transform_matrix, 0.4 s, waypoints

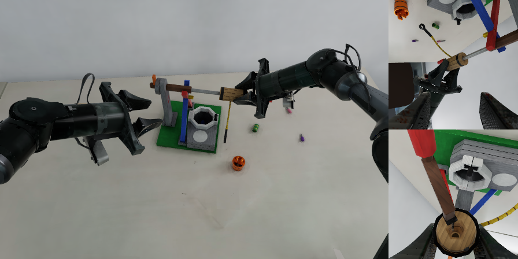R 467 -123 183, 31 66 -68, -95 20 -24, 36. L 338 103 280, 46 -71 -53, 88 45 16, 48. Camera -2 27 714, 56 -3 -83, -5 -100 0
right matrix: 0.016 -0.950 0.311 0.467 -0.721 0.205 0.662 -0.123 -0.693 -0.235 -0.682 0.183; gripper: 0.036
left matrix: -0.122 0.877 0.464 0.338 0.542 0.450 -0.710 0.103 -0.832 0.165 -0.530 0.280; gripper: 0.048

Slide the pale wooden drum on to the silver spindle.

right matrix: 0.013 -0.950 0.311 0.472 -0.723 0.206 0.659 -0.110 -0.691 -0.234 -0.684 0.181; gripper: 0.023
left matrix: -0.123 0.877 0.464 0.338 0.542 0.451 -0.709 0.103 -0.831 0.164 -0.531 0.280
